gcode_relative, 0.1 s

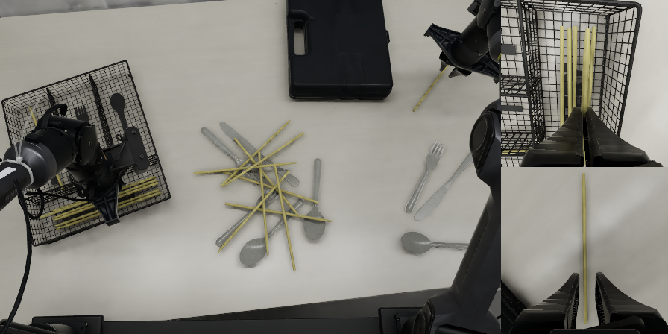R 515 -436 70, 18 -6 -98, -64 -76 -7, 15. L 262 230 69, -1 0 -100, -94 -35 1, 4. Camera -2 0 849, 37 -3 -93, -3 -100 2

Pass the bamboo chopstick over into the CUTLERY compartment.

T1 G91 G1 X-1.7 Y2.5 Z-9.5 A0.4 B0.9 C-0.1 S14.8
T2 G91 G1 X-0.3 Y0.2 Z-9.0 A0.0 B0.0 C0.0 S0.0
